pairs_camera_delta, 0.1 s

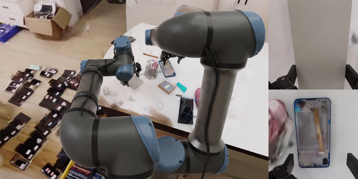R 234 -162 1093, 0 63 78, 98 -14 11, 88. L -10 -50 1021, 14 50 85, 71 -65 27, 80. Camera 818, -1 -62 -78

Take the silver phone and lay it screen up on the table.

R: position x=+0 y=+0 z=+0 rotation rx=+0.0 ry=+0.1 rz=+0.0 | L: position x=+3 y=+25 z=-9 rotation rx=-7.1 ry=-7.0 rz=-2.5 grip=-40
